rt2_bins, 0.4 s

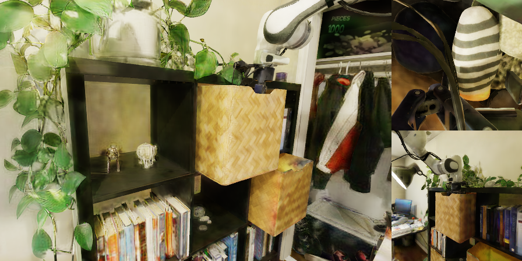R 531 41 591, 8 3 -100, 46 -89 1, 71. Camera 78 695 646, 77 -61 -18, -61 -79 3

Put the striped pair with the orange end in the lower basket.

0 128 128 128 127 127 128 52
